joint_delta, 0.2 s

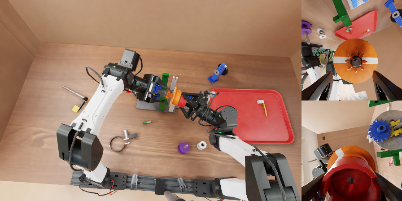R joints 10 89 27 64 -52 104, 334 -61 218, 48 88 3, -16 12 -98, 63. L joints -15 103 92 -61 55 -88, 340 23 245, -2 -85 -53, 90 -24 35, 59. Camera 36 57 868, 40 1 -92, 7 -100 2

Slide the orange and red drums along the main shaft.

R496498501499497500485 L515496506503491513501
